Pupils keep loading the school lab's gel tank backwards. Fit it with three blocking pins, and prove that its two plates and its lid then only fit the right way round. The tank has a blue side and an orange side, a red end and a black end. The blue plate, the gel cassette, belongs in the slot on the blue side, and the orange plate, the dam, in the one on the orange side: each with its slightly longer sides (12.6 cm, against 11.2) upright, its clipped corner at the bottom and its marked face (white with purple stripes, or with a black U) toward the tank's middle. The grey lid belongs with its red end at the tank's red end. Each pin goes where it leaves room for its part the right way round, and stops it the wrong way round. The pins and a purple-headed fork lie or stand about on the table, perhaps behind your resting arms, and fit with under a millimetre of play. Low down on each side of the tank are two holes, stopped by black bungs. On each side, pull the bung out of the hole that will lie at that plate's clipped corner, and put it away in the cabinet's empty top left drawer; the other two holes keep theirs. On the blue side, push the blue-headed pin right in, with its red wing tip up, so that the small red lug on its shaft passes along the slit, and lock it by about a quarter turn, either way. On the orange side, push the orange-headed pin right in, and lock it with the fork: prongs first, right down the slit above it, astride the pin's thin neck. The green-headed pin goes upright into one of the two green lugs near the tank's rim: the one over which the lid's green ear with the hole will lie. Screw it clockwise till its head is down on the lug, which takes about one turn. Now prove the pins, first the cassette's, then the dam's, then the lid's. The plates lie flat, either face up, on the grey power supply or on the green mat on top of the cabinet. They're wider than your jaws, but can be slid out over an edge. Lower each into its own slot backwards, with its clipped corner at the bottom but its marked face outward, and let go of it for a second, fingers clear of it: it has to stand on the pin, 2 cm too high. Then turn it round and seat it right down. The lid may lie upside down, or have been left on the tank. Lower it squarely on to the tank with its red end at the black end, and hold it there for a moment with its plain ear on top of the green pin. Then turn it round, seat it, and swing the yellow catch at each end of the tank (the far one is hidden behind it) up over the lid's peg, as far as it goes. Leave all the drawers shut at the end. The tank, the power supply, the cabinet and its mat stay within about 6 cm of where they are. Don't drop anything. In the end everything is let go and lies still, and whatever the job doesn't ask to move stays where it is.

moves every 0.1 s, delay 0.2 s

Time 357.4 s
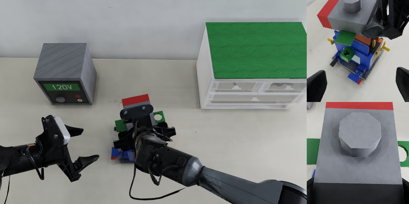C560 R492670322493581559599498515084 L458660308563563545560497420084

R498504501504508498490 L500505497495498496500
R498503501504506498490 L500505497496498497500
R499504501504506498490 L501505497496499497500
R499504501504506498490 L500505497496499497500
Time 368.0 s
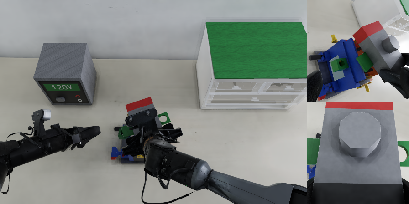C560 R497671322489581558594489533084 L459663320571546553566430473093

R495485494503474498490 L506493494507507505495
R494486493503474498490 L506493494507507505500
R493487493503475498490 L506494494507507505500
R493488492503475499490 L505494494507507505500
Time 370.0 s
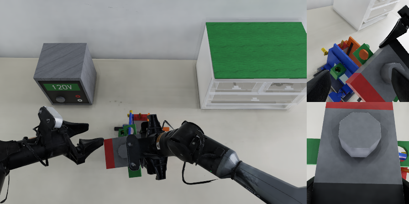C560 R492668309460588525485467593084 L463656314573549548567466434073

R497486499502499505490 L505498493506507504500
R497486500502500505490 L505497493506507504500
R497486500501500505490 L504498494504505503500
R497487500501500505490 L502499496502503502500
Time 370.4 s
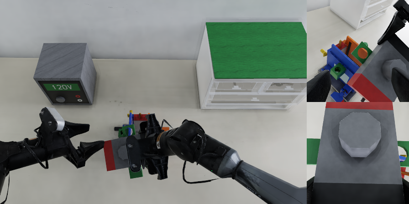C560 R492667309460588524482466592084 L464656312573550547564473428073

R497489500501500504490 L502499498
R497492501501501503490 L501500499
R498495501
R498497501
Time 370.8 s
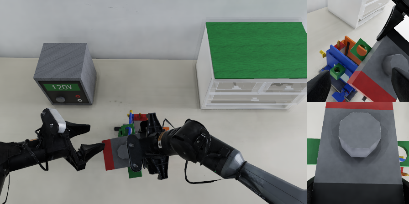C560 R492665308457587525483466592084 L464656312573550546563475427073

R498498501
hold
hold
hold
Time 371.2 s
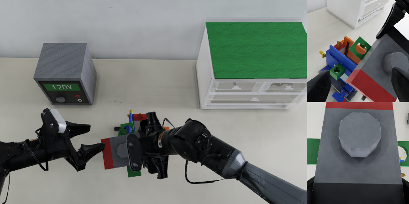C560 R492664309456586525484465592084 L464656312573550546563475426073

L501499498502502501494
L502499496504504503494
L503498495506505504495
L503498495506505505500
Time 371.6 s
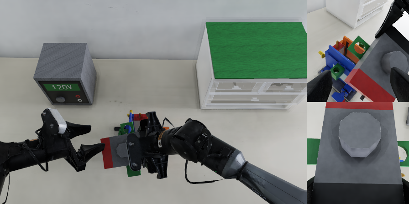C560 R492664309456586526484465592084 L464656311574550545562477425067

L504498494506506505500
L504498494506506505500
L504498494507506505500
L504498494507506505500
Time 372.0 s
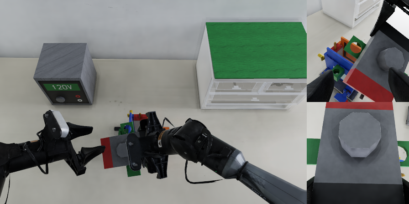C560 R492664309456586526484465592084 L465655310574551544558485420065

L503499495507506505500
L503499495506505505500
L504499495506505505500
L504499494507505505500
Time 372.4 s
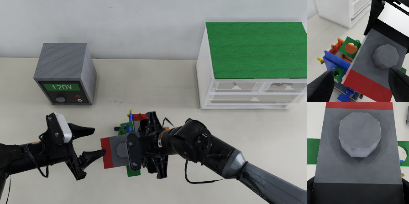C560 R492664309456586526484465592084 L466655308574551543553494415065

L503499495507505505500
L503499496507505505500
L503500497506505505500
L503500497507505505500
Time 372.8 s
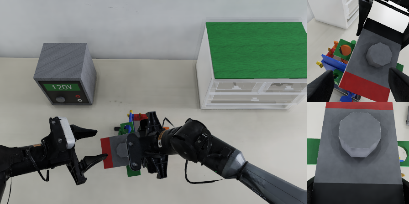C560 R492664309456586526484465592084 L468654306575552541547501412065

L502499497507504505500
L502499498507504505500
L502500498507504505500
L502500499507504505500
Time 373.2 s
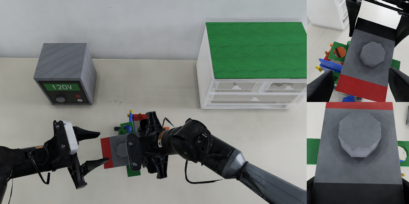C560 R492664309456586526484465592084 L469654304575553539540510409065

L502500499507503505500
L502500499507503505500
L503500500507503505500
L503500500507503505500
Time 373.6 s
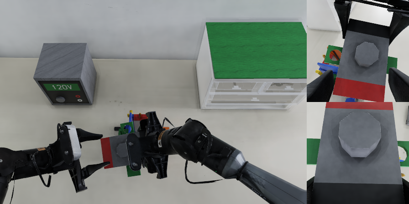C560 R492664309456586526484465592084 L470655303575554537534517407065

L503500500507503504500
L502500501506503504500
L503501501506503504500
L503502501506502504500
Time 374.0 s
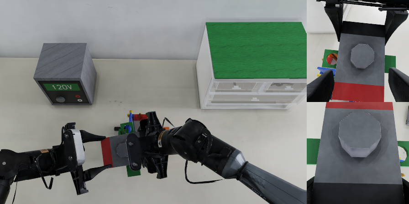C560 R491664309456586526484465592084 L472655302575555537527525407065

L503502502506502503500
L504502503505502503500
L504504503504501503500
L505505503504501503500
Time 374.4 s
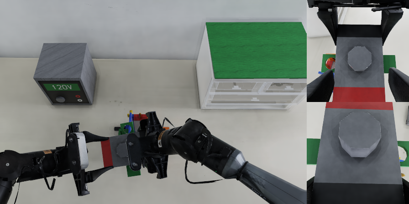C560 R492664309456586526484465592084 L473655301575555536521531407065

L502505504502499502500
L500504504
L499504503
L498505503
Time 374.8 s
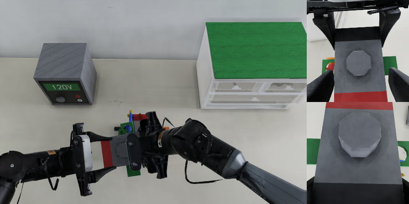C560 R491664309456586526484465592084 L475655302575556537519535408065

L498504503
L498504503
L498504502
L499503501
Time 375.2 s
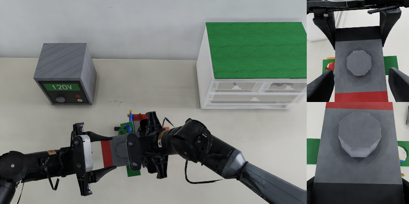C560 R492664309456586526484465592084 L475655302574556537519536409065

L500502501
hold
hold
hold
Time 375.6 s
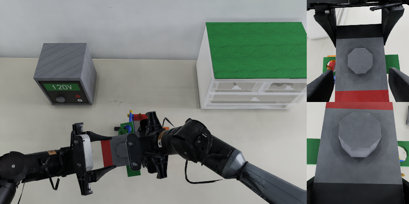C560 R491664309456586526484465592084 L474656302574556538520535409065

hold
L503503501500501500500
L507505503500502499500
L509506505500502498500
L510507506499502497500
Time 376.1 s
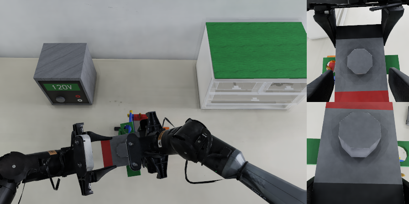C560 R491664309456586526484465592084 L475657302574556537520535408065

L511506506500502497500
L512506506
L512505506
L510505505
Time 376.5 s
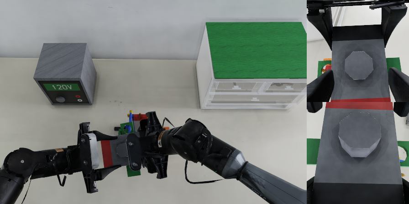C560 R491664309456586526484465592084 L478659304575555535518534408065

L508503504
L508503504
L508503504
L508504504
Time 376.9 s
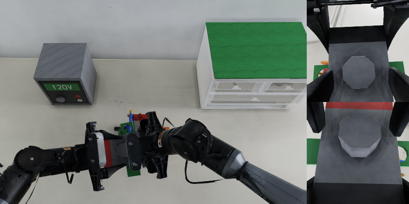C560 R491664309456586526484465592084 L481662305576555535518533407065

L506503503
L504501502
L502499501
L502499501
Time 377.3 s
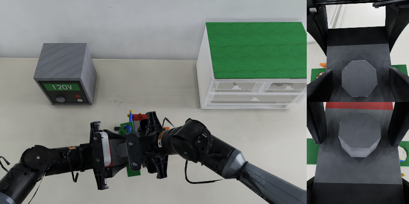C560 R491664309456586526484465592084 L483663306576555535518533408065

hold
hold
hold
hold
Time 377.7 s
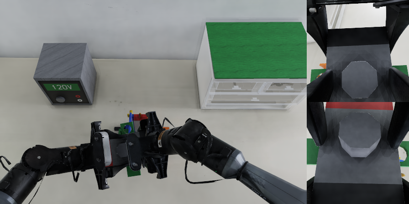C560 R491664309456586526484465592084 L483663306576555535518534408065

hold
L500499500499500500460
L500500500499500500460
L500499500499500500460
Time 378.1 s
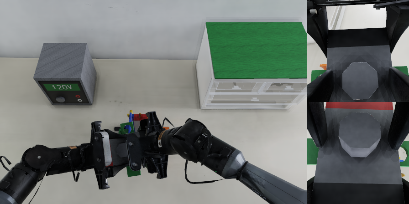C560 R492664309456586526484465592084 L484663306576555535518534408057

L500499500500500500465
L500499500500500500465
L500499500500500500465
hold
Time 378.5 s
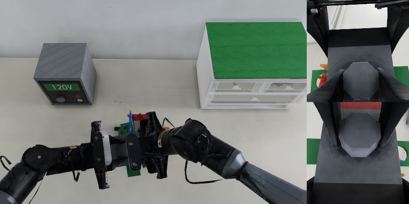C560 R491664309456586525484465592084 L484663306576555535519533408036

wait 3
R500500500500500500516
R500500500500500500516
R500500500500500500513
R502503498
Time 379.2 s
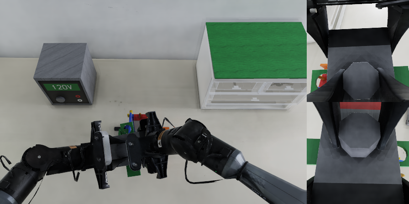C560 R491663309455586526485464592097 L483663306576555535519533407036

R503504497
R503504497
R503504498
R509493494
R514482491
R521472489498501500500
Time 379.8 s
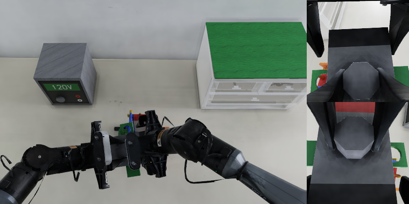C560 R491662309455585526485464592099 L483664306575556535518533407036

R525465491497502502500
R519474496497502502500
R518484499493504506500
R520492501490507510500
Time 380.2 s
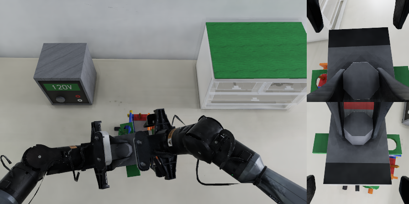C560 R498653306455586525487466593099 L483663306576555535518533407036

R522497503487509513500 L500498502499498500490
R522500503486510514500 L499497504498496500490
R519503504486510514500 L499496506497494501490
R517506505486510514500 L498495508497493501490
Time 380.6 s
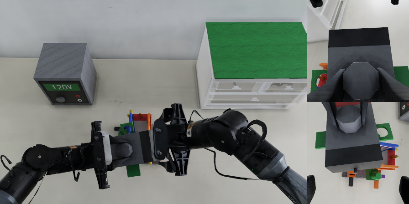C560 R505651308447582521502477597099 L484663306576555535519532407036

R514508507486510514500 L498495510497492501490
R512510508486510515500 L497496510497492502490
R510512510486510515500 L497496510498492502490
R509515511486510515500 L497496511498492502490
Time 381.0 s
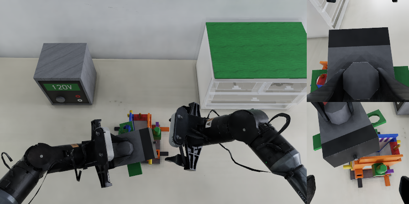C560 R511653311437575517518493598099 L484662307573557536525527407036

R508518513486511515500 L497497511498492501490
R507520513485511514500 L497496512498492501490
R507521514486511515500 L497497512498492501490
R507520516486511515500 L498497513498492501490
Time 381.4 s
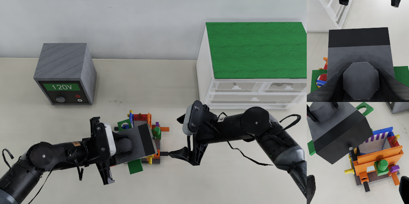C560 R514658314427567516531512594099 L484661309570559539531524408036

R508521517487512515500 L498498513498492501490
R508521517487512515500 L497498513498492501490
R508521515488512515500 L497498513498491501490
R508521515488512516500 L497498513498491501490
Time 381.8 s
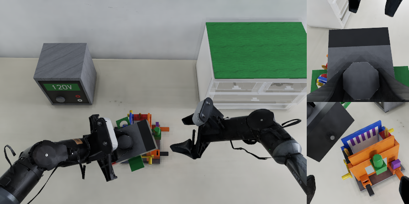C560 R517665319421558518541529587099 L484660311568561541536521409036

R509521514488512516500 L497498513498491501490
R509520514488512517500 L497498513499492501490
R509519513489512516500 L498498513499492501490
R508517512490511515500 L498497513499492501490
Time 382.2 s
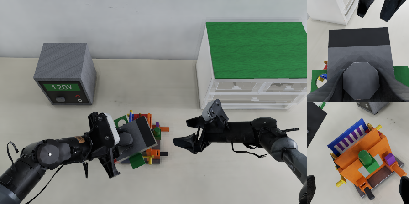C560 R521673325415547524548550572099 L483660313564564543543517411036

R505512508494507512500 L498497512500493501490
R502505504497503508500 L498497512500493501490
R500500501500501505500 L498497513500493501490
R499498500500500503500 L498497514500492500490
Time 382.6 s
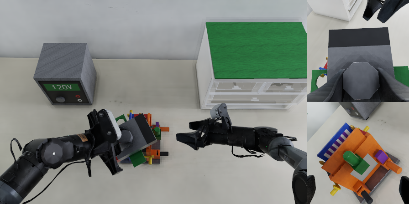C560 R524679328413540529549561562099 L483660314561566544547514413036

R499498499 L498497514500492500490
R499499499 L498497514500492500490
L499496515500492500490
L499496515501491500490
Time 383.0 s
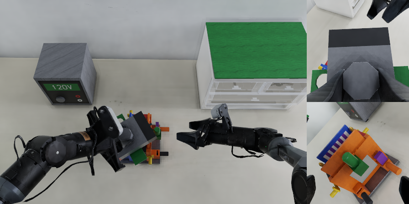C560 R524679329413539530549562561099 L483660315558568545552511416036

L499496514501491500490
L499496514501491500490
L499496514501492500490
L499495515501492500490
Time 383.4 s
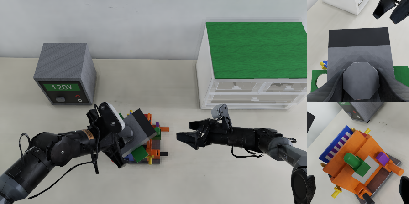C560 R523678328412537530547563562099 L483660317554570547559508420036

L500495515501492500490
L500495514501492499490
L500495513501492499490
L500496513501492500490
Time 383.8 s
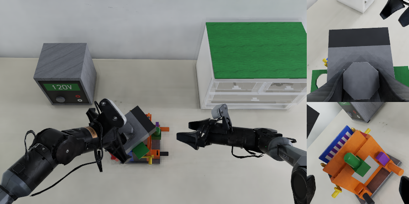C560 R523678328412537530547563562099 L483660319550572549565506425036

L500496513501493500490
L500496511502495500490
L500496509502497500490
L500496507503498500490
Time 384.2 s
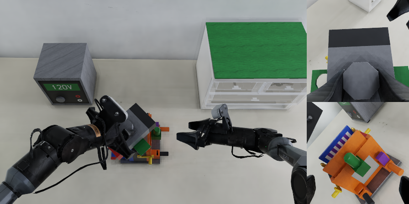C560 R523678328412537530547563562099 L483660321546573551571504429036

L500496507503499500490
L500496507503499500490
L500496507503500500490
L500496506503500500490
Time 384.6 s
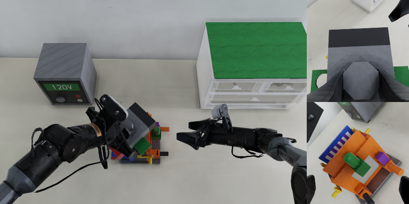C560 R523678328412537530547563562099 L483660321546573551571504430036

L500497505
L500497504
L500498503
hold
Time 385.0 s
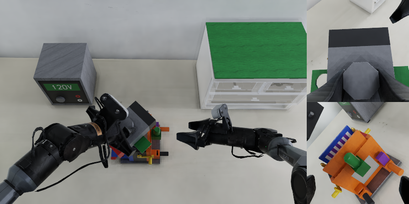C560 R523678328412537530547563562099 L483659322546572552571505430036

hold
L500500501499498500490
L500501503498495500490
L500501504497493500490
L501501504497493500490
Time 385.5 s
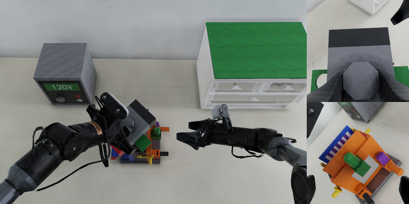C560 R523678328412537530547563562099 L483659323545572553573505431036

L501502503497494500490
L501503502496494500490
L501503501496493500490
L501503500495493500490
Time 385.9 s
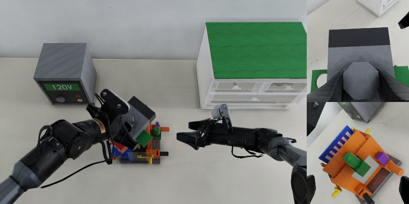C560 R523678328412537530547563562099 L483659326541572555577505436036

L501504501496493500490
L501504501496493501490
L501504501496493501490
L500504501496493501490
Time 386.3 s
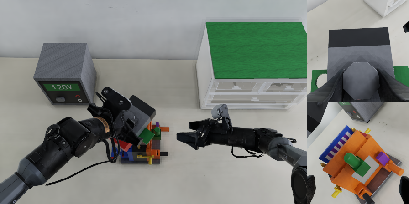C560 R523678328412537530547563562099 L484659327537574556582502443036

L500503501496493501490
L500504500496492501490
L500504500496492501490
L500504500497492501490
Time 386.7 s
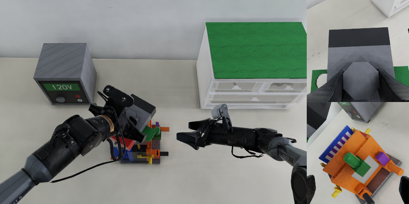C560 R523678328412537530547563562099 L484660328533575557586501449036

L500504501497492501490
L500504501497492501490
L500504501497492501490
L500504500497492501490
